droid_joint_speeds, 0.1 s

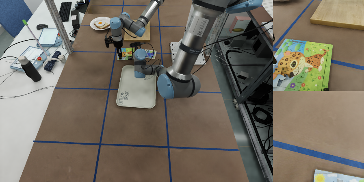R joints 32 -19 42 -73 112 52, 555 65 25, 0 0 -100, 24 -97 0, 53. L joints -27 -120 -70 -169 -106 -10, 432 77 19, 17 -67 -72, -97 -25 0, 0. Camera 375 1115 984, 3 -59 -81, -100 -3 -1

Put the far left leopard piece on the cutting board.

[0.00, 0.01, -0.01, 0.01, 0.00, 0.00, 0.39, 0.00, -0.01, 0.03, -0.03, 0.00, 0.00, 1.00]
